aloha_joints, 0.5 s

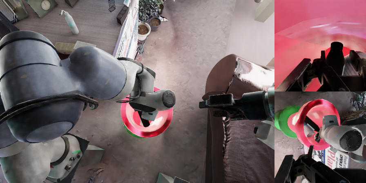R joints 26 -40 -24 -149 25 109 -9, 325 -190 541, -10 62 -78, -11 77 63, 88. L joints -35 26 -8 -132 37 140 53, 367 61 176, 9 37 -92, 79 -59 -16, 49. Camera 124 -16 1041, 34 13 -93, 35 -94 0
[-0.607, 0.449, -0.137, -2.311, 0.648, 2.451, 0.932, 0.55, 0.453, -0.704, -0.415, -2.598, 0.439, 1.894, -0.159, 1.00]

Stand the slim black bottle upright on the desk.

[-0.608, 0.507, -0.103, -2.304, 0.682, 2.504, 0.914, 0.55, 0.453, -0.704, -0.415, -2.598, 0.439, 1.894, -0.159, 0.99]
